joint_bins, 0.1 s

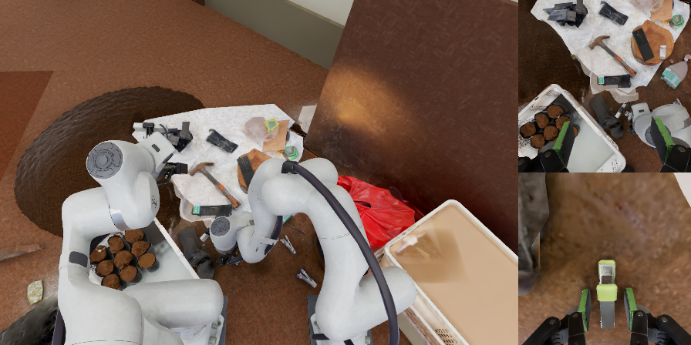R joints 24 57 21 -120 -72 161 54, 267 151 14, -1 0 -100, 80 -59 0, 42. L joints 4 -62 6 -159 0 126 10, 353 286 590, 48 -2 -88, -2 -100 1, 88. Camera -130 7 1369, 52 1 -86, -1 -100 -2

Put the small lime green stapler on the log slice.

128 128 128 128 128 128 128 123 128 128 128 128 128 128 128 255
